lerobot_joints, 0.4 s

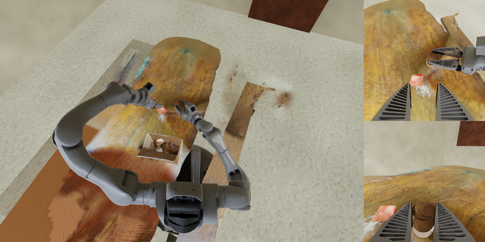R joints -68 -19 -26 -117 29 -51 -4, 665 48 64, 79 52 -34, 55 -83 2, 48. L joints -72 49 152 -110 -118 42 -5, 568 174 194, 45 -32 -83, -63 -78 -4, 56. Camera -190 8 1259, 51 1 -86, 3 -100 1
{"right_j1.pos": -67.6, "right_j2.pos": -19.5, "right_j3.pos": -25.7, "right_j4.pos": -117.1, "right_j5.pos": 29.0, "right_j6.pos": -51.0, "right_j7.pos": -3.7, "right_grip.pos": 40, "left_j1.pos": -71.8, "left_j2.pos": 49.4, "left_j3.pos": 152.5, "left_j4.pos": -110.3, "left_j5.pos": -117.6, "left_j6.pos": 42.1, "left_j7.pos": -5.1, "left_grip.pos": 47}

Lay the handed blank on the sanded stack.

{"right_j1.pos": -67.7, "right_j2.pos": -19.0, "right_j3.pos": -26.3, "right_j4.pos": -114.6, "right_j5.pos": 29.0, "right_j6.pos": -50.1, "right_j7.pos": -3.5, "right_grip.pos": 39, "left_j1.pos": -71.8, "left_j2.pos": 49.4, "left_j3.pos": 152.5, "left_j4.pos": -110.3, "left_j5.pos": -117.6, "left_j6.pos": 42.1, "left_j7.pos": -5.1, "left_grip.pos": 47}
